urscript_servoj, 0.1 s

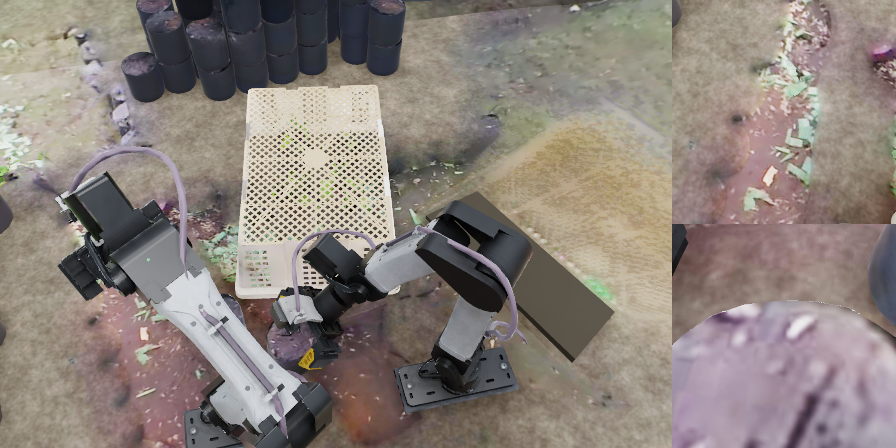R joints 44 89 28 -1 -40 -52, 128 85 77, -19 72 -67, 96 27 1, 94. L joints 33 54 80 -72 1 0, 187 314 381, 59 38 -71, 55 -83 1, 94. Camera -304 95 1084, 55 -12 -83, -21 -98 0
servoj([0.7699, 1.5599, 0.4921, -0.0136, -0.6996, -0.9026]) # right
rq_move(1) # right
servoj([0.5834, 0.9341, 1.3964, -1.2568, 0.0096, -0.0049]) # left
rq_move(0) # left

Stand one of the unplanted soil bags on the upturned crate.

servoj([0.7721, 1.5810, 0.4942, -0.0108, -0.6902, -0.8807]) # right
rq_move(0) # right
rq_move(1) # left
